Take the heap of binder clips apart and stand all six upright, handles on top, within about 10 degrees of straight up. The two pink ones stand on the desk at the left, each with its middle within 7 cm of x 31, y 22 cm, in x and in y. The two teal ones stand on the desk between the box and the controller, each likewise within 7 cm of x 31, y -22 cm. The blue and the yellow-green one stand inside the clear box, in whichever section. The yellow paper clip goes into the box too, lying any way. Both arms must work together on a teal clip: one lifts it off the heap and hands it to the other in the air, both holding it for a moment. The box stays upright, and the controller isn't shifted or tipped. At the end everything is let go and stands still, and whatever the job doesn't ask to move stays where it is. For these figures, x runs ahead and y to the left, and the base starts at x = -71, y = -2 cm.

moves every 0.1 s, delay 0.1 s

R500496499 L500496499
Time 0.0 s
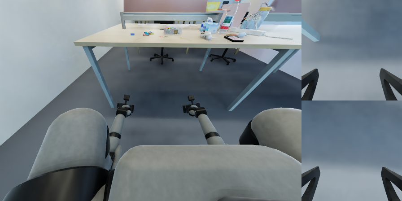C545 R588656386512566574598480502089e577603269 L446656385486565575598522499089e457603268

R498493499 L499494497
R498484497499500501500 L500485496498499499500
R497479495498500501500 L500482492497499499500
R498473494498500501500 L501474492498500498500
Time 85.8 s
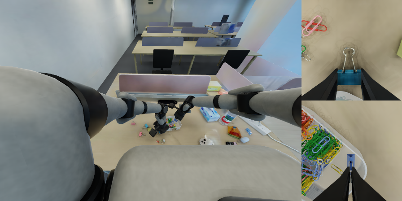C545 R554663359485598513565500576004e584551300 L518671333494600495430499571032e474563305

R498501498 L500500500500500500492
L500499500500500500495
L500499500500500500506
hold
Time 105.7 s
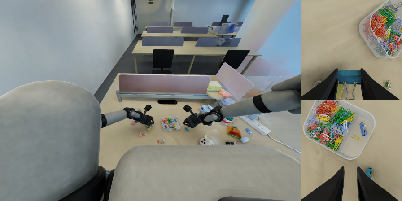C545 R562646339461587532579513560019e600529287 L504658347560577522576455453032e431569286

R484486495509496514500 L508497499494485489500
R484486494509496514500 L510496499495485488500
R482485496509495515500 L509496498495485488500e497515485
R483486495509495514500 L509496497494485489500
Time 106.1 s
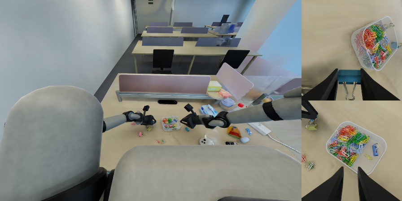C545 R554640339442571540570519568020e604530282 L508656348567568530574439473032e430573281

R483489497508496513505 L509497497494485489500
R482490500508496512505 L509497497494486488500
R483495502506497509500 L508496499495485488500
R487501504503498505500 L508496499495485489500
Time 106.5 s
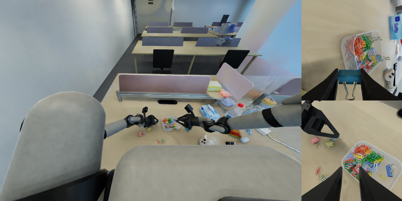C545 R546635338428554543562522575024e605535281 L513654347571559539566425493032e430578276

R488502504502499503500 L509497497494485489500
R489502504 L509497498494485488500
R496502502 L509496499494485488500
R500500502 L510496498494485488500
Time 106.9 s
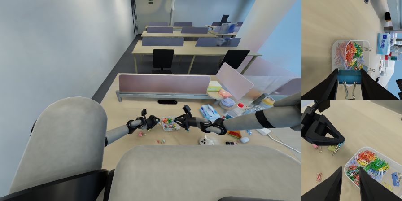C545 R542636339425550543560523577024e604538283 L516652347570550550552415511032e431583271

R502499502 L512495498494485488500e505509491
R502499503 L512495498494486488500e506508492
R501499503 L511494499495486488500
R501499502 L513493499495485486500
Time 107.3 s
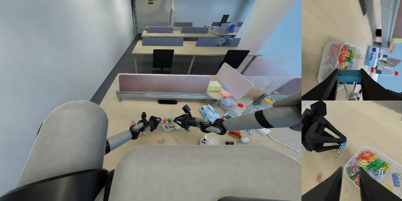C545 R542636339425550543560523577024e604538283 L519650347566544561535410528031e433588267

L513494499494485486500
L512493500495485487500
L512491500496485487500
L512493499495485486500
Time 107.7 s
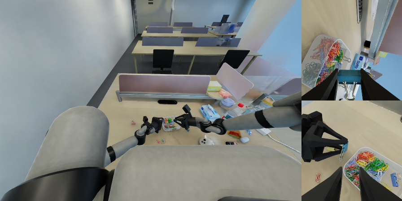C545 R542636339425550544560523576024e604538283 L524648347559538571511409539031e437594261

L510494499495486487500
L509494500496488489500
L507494501497490491500
L506494502497490492500
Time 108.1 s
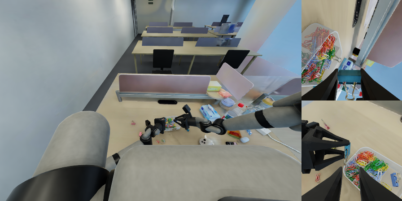C545 R542636339425550544560523576024e604538283 L527647347551535578490412545031e443599255

L506494501497490492500e521513481
L506495501498492493500e520512482
L505498498498495495500
L503499499498496496500
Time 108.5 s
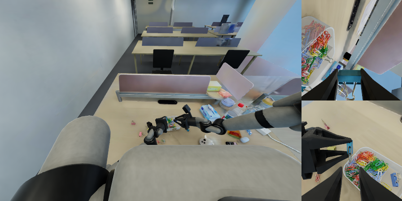C545 R542636339425550544560523576024e604538283 L529645348545532583476415546031e449603250

L502498500499497498500
L501498500e506502495
Le504502496
hold
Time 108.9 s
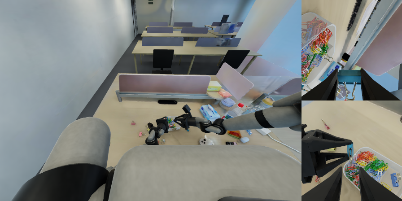C545 R542636339425550544560523576024e604538283 L530645347543532584473416546031e451604248

hold
hold
hold
hold
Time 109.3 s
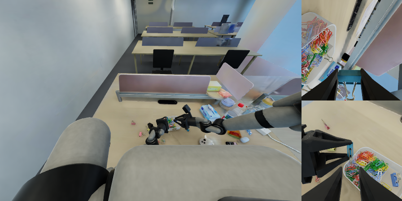C545 R542636339425550544560523576024e604538283 L530645347543532584473416546031e452605248

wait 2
R498501501499500501500
R496502503498499501500
R491504505497499502500
R488504505497499503500
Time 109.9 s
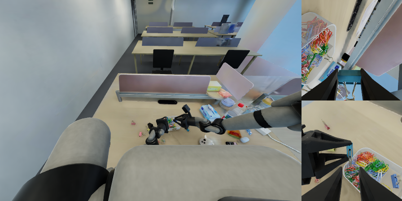C545 R541637340425550543560523577024e604539283 L530645347543532584472416546031e452605248

R490505503497500503500
R493505501498500501495
R494504502498500500495
R493504503499500500495
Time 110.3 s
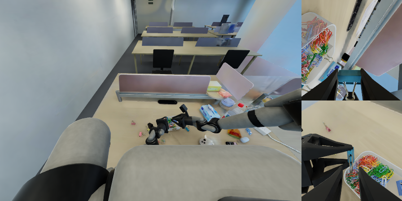C545 R538638342424549542559526577023e602542285 L530645347543532584472416546031e452605248

R494503504
R495503502
R496503503
R498502502499500500495
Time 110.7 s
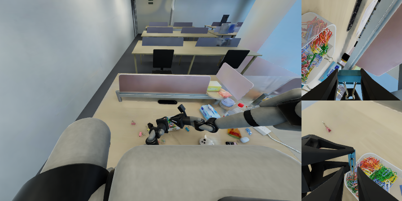C545 R535640343423549541558526577019e601543286 L530645347543532584472416546031e452605248

R500501501499500500495
hold
hold
hold
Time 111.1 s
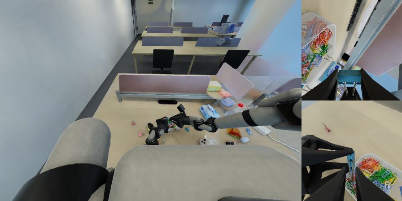C545 R535640343423549541558526577014e601544287 L530645347543532584472416546031e452605248

hold
R500500500499501501495
R500499500499500501495
R500499499500500500495
R501499500500500500495
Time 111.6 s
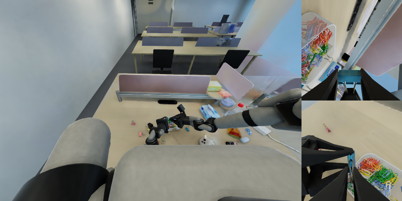C545 R535640343423549541558527577007e601544287 L530645347543532584472416546031e452605248

R500499500500500500495
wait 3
R500500500500500500509
hold
hold
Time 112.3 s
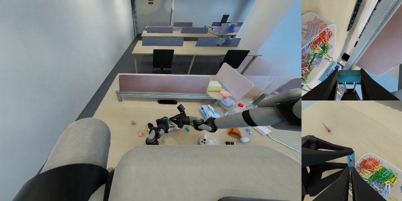C545 R535641343423549541558527577004e601544287 L530645347543533584472416546031e452605248

hold
L500499500500500500514
hold
L500499500500500500496
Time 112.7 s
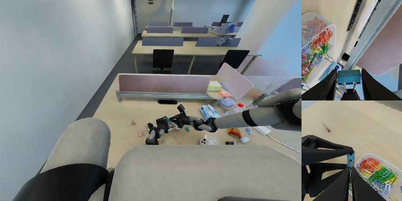C545 R535641343423549541558527577004e601544287 L530645347543533584472416546035e452605248

L500499500500500500492
L499499500500500500504
L499499500500500499509e504502495
L499500500500500500517e504502494
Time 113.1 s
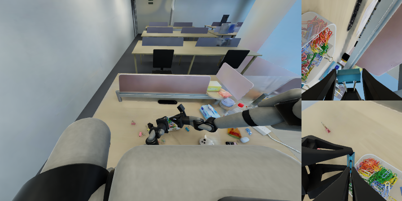C545 R535640344423549542558527577004e601544287 L530644347543532584472416546039e452605248

L501501498499500500513
R502498499 L498500497500500500507
R503497498 L494499495
R506495496 L487500490
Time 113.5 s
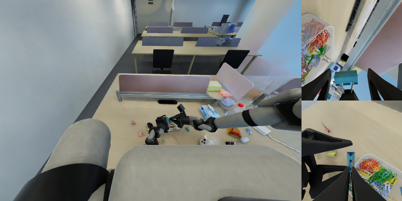C545 R535640344423549542558527577004e601544287 L529644348542532585472416546053e452605246

R512493494 L483502486500502501500
R515494493498500496500 L482503488501505503500
R515496493497499494500 L484503491503508505500
R516498495496499490500 L490502494505512508500
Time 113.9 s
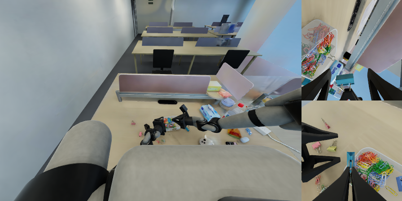C545 R539640341424551541559527576004e602541285 L524644343545532583475415546053e447603243

R518502495494499486500 L493500499507514510500e482490509
R518505495493499484500 L494499502508515511500e483489514
R517504497493499483500 L495503500507516511500
R515505496493498483500 L494506499507516512500
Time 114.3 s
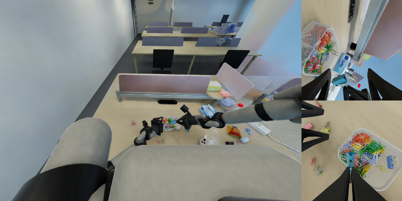C545 R547642338435568534562522575004e603534285 L523643342556530577492409541053e439599247

R511504496493497484500 L494504500507516512500
R511505496493498484500 L496503499507516512500
R513506496493498483500e493494506 L495503500507516512500
R513506495493498483500e493497507 L495504499507516512500
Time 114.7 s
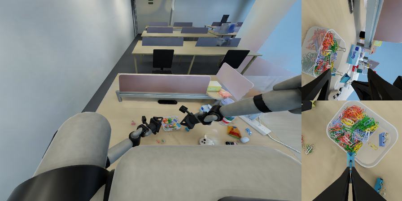C545 R555645336454586523565515574004e599528287 L521644342568532566515406530053e433594254

R512506496493498484500 L494504500507516512500
R512507495492497484500 L495504500507516511500e491483521
R513507496493498483500 L495503500507516511500e492483521
R516508497494498484500 L494501501508516511500
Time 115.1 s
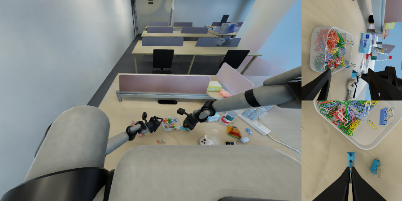C545 R561649332479597509566507575004e595528291 L520645341577539551537408514053e430587262

R513510496493498485500 L495500502508516511500
R510513498495499488500 L496502500507517511500
R504515498497499492500 L496502500507516510500
R500515496498499497500 L495501502508516510500
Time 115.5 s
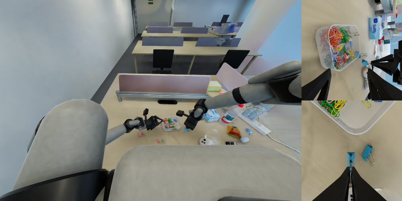C545 R567653331498600501565500576004e589530296 L518646341580547537552415494053e428582269

R499511498 L498501500507516510500
R500506500 L498501501507516510500
R499502501 L498500501507516510500
R497500502 L497500501507516510500
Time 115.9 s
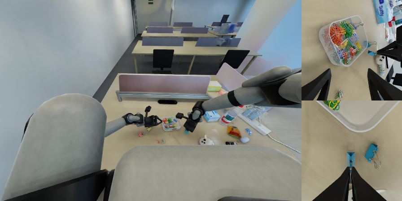C545 R568657330500600499566501575004e588534297 L517647341580554526560424475053e428578274

R498500502 L497500501507516510500
R498500502 L497501501507516510500
L498501501507516510500
L497501501507516510500
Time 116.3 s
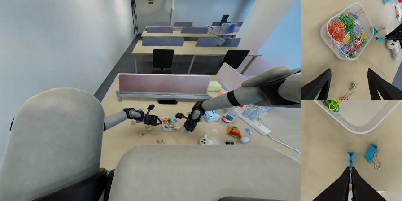C545 R568657330500600499565501576004e588534297 L516648340575565512562438451053e429573281

L497501501507516510500
L497501501507516510500
L497501501507516511500
L496500502507516511500
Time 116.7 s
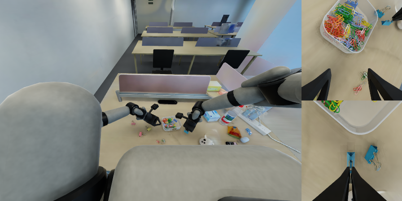C545 R568657330500600499565501576004e588534297 L514649340566575503556453431053e431568286

L496500503507515510500
L496500503507515510500e507493510
L496501501506516511500
L498501500506516510500
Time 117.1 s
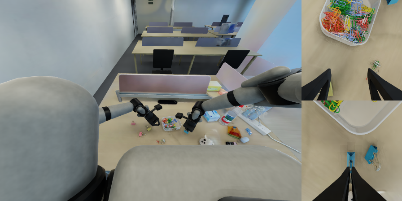C545 R568657330500600499565501576004e588534297 L513649340556583499546467418053e433565290

L499500502507516510500
L495500504507515511500
L495500503507515511500
L496499504507515510500
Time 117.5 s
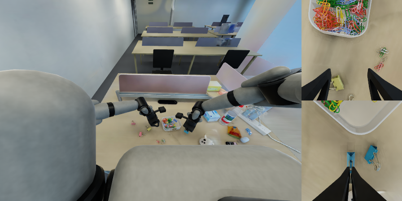C545 R568657330500600499565501576004e588534297 L512650339541591495527483405053e437560294

L496500503507515511500
L496500504507515510500
L497500504507516509500
L494501504505517507500
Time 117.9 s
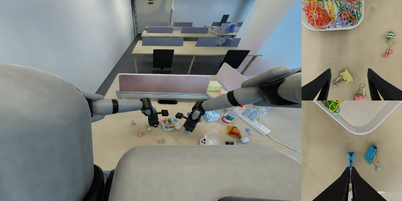C545 R568657330500600499565501576004e588534297 L510651339526597497506495400053e441555298

L494500504504518505500
L492501505503518503500
L491502504502519501500
L489503503501519501500
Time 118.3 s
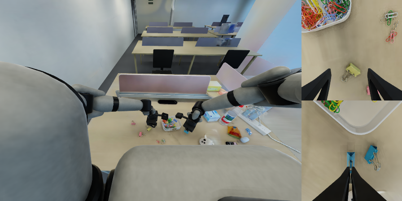C545 R568657330500600499565501576004e588534297 L508652339520598496483500402053e442550299

L488503503501519501500
L486503504501519501500
L486504503501519502500
L487504503501519502500
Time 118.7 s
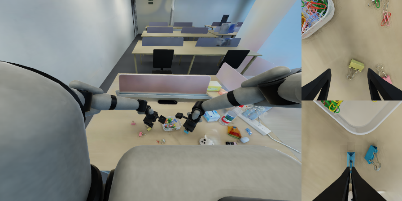C545 R568657330500600499565501576004e588534297 L504654340518598491452501413053e442547300

L488504503501519501500
L490506502501518501500
L491508501501517501500
L496509500500511501496
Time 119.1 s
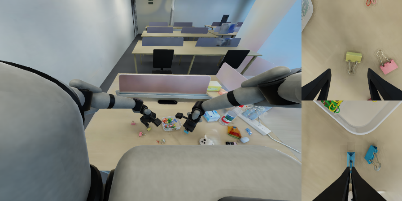C545 R568657330500600499565501576004e588534297 L498656340514598489430502429053e443546300

L499510500500505501500
L502510498500504500500e501511499
L501509498500503500500e501511499
L500506499
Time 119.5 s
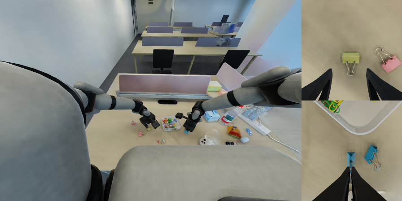C545 R568657330500600499565501576004e588534297 L498660339512599488423501436049e444549301

L499506501
L501507500
L503507500
L503503501
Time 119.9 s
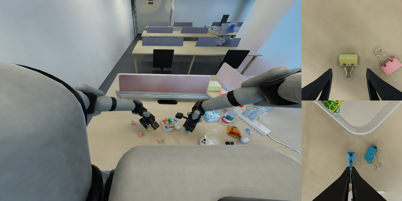C545 R568657330500600499565501576004e588534297 L497662339511599487423500436049e444550300

L503501502
L502500502
L502500502
L502500502
L502500502
L502500501
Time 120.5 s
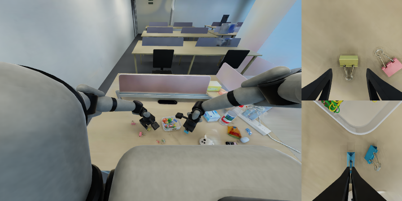C545 R568657330500600499565501576004e588534297 L497662339511599487423500436049e445551300

hold
hold
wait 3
R500504500501500501506 L500502500
R499508500502500502500 L500504499
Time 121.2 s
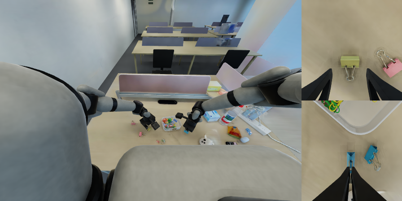C545 R567658330499600500565501576004e588534297 L497663339511599487423500436049e445552300

R499512499502500503500 L501509497499501501500
R501514501502501503500 L502513496
R502510500 L503514496
R501506500 L503513496
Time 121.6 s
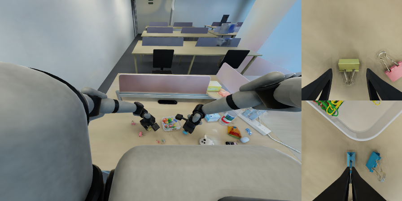C545 R567662330496600502565501576004e588537297 L497667339509599487423499436049e447554301

R499501501 L503508499
L503505500
L503501500
hold
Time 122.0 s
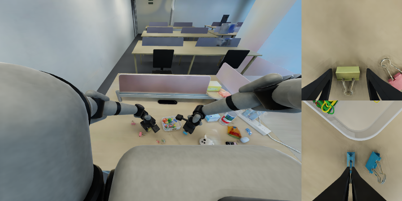C545 R568663331496600503566501575004e588538297 L497670338509599486423498437049e448557301

R498500499500500500514 L501499500500500499495
R499500499500500500512 L501499500500500499495
R498499500500500500507 L501499500500500499492
L500499500500500500492
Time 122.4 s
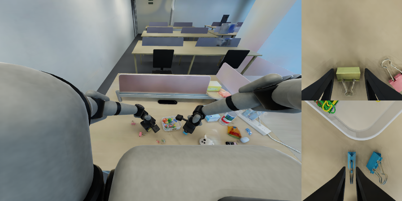C545 R568664330496600502566501575015e588539297 L498670338510599486423499437043e448557301

L500499500500500500492
L500499500500500500492
L500499500500500500492
L500499500500500500492
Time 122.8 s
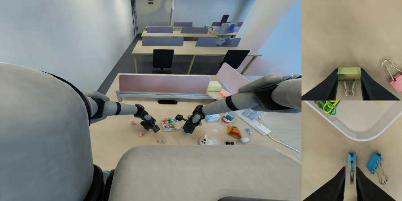C545 R567664330496600503566501575015e588539297 L498670338510599486423499437031e448557301

L500499500500500500495
L500499500500500500495
R500495500 L500497500500500500506
R500491500 L500494500
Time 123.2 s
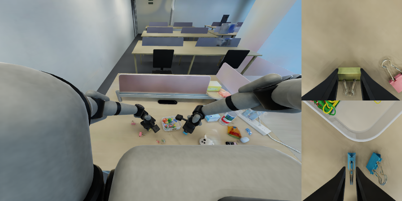C545 R567663331496600503566500575015e588538297 L498670338510599486423499437031e448557301

R499483501500500501500 L499488502501501500500
R500478500499501502500 L499483502502503500500
R495476502496504506500 L498483501503507500500
R488478503494506509500 L498485501505511500500
